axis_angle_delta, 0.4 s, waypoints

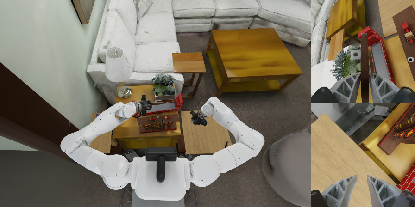R 411 -283 195, 1 21 -98, 69 71 16, 23. L 496 53 344, 53 -54 -66, -78 0 -63, 10. Camera -98 8 1389, 50 1 -87, 0 -100 -1

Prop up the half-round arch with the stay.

right position: -5.6 -13.7 -6.7; rotation: -0.57 -0.08 0.82 9.4; gripper: 2.3
left position: -7.8 -1.6 -5.2; rotation: -0.43 0.90 0.02 26.8; gripper: 0.0
